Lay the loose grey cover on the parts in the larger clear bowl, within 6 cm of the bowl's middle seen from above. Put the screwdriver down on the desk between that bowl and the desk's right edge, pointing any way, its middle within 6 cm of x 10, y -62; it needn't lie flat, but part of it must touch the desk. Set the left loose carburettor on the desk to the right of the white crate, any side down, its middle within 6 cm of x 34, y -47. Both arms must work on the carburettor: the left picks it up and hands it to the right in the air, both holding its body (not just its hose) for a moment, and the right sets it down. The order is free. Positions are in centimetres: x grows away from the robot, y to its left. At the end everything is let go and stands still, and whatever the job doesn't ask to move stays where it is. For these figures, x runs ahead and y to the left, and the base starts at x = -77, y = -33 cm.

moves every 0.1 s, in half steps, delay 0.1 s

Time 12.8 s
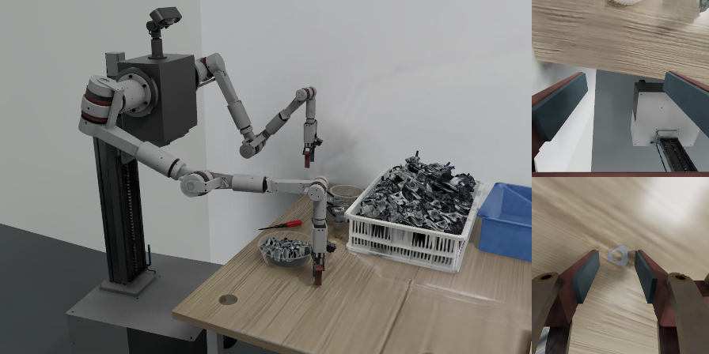C520 R537717612500600500502500400041e450635622 L543682790501600499471499404079e486661815 E500554

R500510500
hold
hold
hold
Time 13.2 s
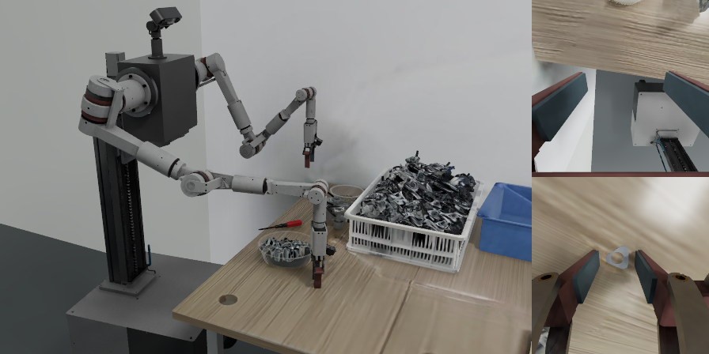C520 R537718612500600500502500400041e450634622 L543682790501600499471499404079e486661815 E500554

hold
R500502500
R500504500
R500504500
R500504500
R500504500
R500500500
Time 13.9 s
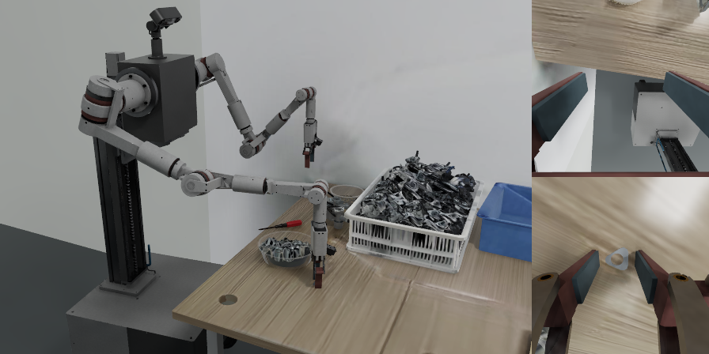C520 R537718612500600500503500400042e450634622 L543682790501600499471499404079e486661815 E500554

R500500500
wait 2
R500502500
R500504500
R500504500500500500460
R500502500500500500460
R493506498498500501469
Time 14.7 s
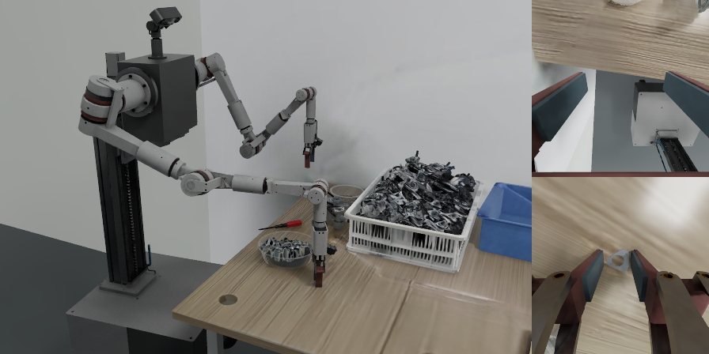C520 R538717613501600500503500400025e450634622 L543682789501600499471499404079e486661815 E500554

R491510497499500503476
R497500499501500502476
R497500499500500500476
hold
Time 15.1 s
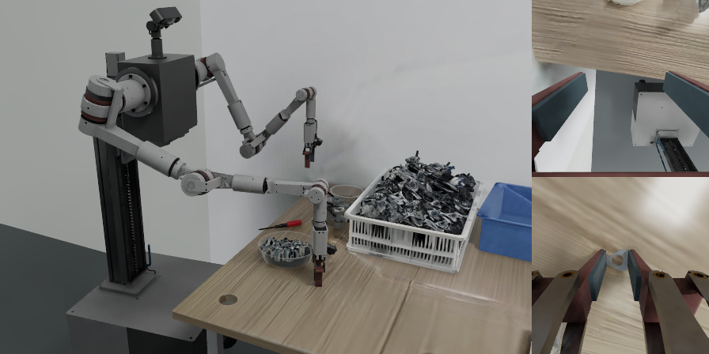C520 R537717612501600500503500400025e450634622 L543682790501600499471499404079e486661815 E500554

hold
hold
hold
R500490500
R500478500
